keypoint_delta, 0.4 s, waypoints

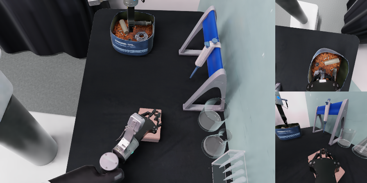R 67 821 349, 62 16 77, 78 -1 -63, 15. L -30 763 726, -3 100 -2, -10 2 99, 13. Camera 888, 0 88 48, 100 0 0

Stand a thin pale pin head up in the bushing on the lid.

R500500500511500491488500510 L485498498484499488510500507
